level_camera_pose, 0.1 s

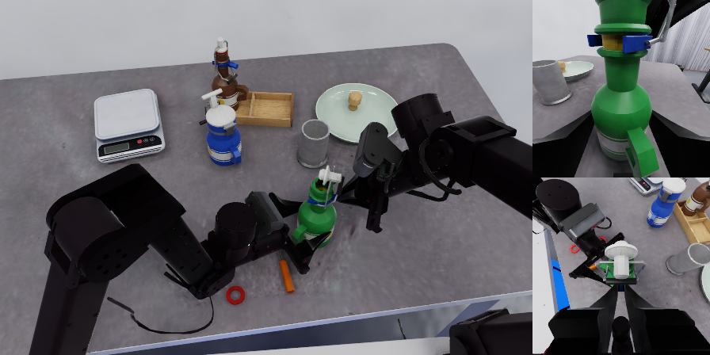R 129 570 393, -60 78 19, 28 -1 96, 10. L 87 664 402, 86 20 47, 48 -1 -88, 70. Camera 717, 0 80 60, 100 0 0
R532643348440578519528499596010 L522666350586520547548499412070

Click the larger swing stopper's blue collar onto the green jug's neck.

R532642348439577519527499596030 L522666351586521547548500412088
